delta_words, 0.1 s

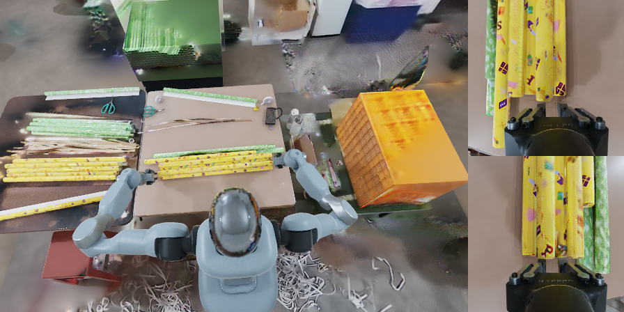R 229 1414 682, -23 89 39, -8 -42 90, 20. L -495 1415 587, 15 89 43, 9 42 -90, 20. Camera 1435, -1 89 45, 100 1 0

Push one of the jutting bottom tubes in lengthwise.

R right 0 close 1 L right 7 up 1 tipaway 0 close 1
